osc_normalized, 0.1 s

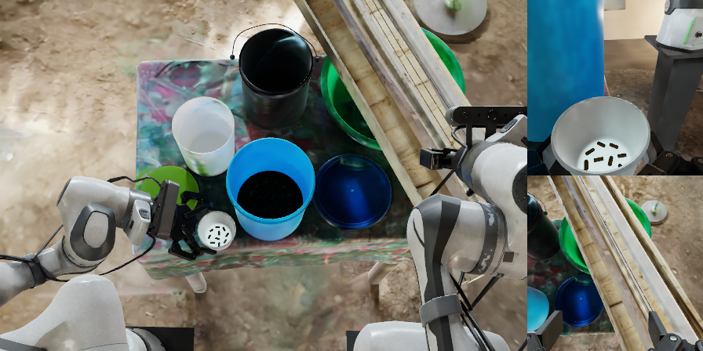R 346 -332 392, 48 1 -88, 2 -100 -1, 88. L 283 103 38, -13 -90 -42, -99 15 0, 88. Camera -75 -2 1471, 33 1 -94, 2 -100 0

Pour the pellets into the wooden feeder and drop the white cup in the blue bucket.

[0.000, 0.000, 0.000, 0.000, 0.000, 0.000, -1.00, 0.000, 0.000, 0.000, 0.000, 0.000, 0.000, -0.10]
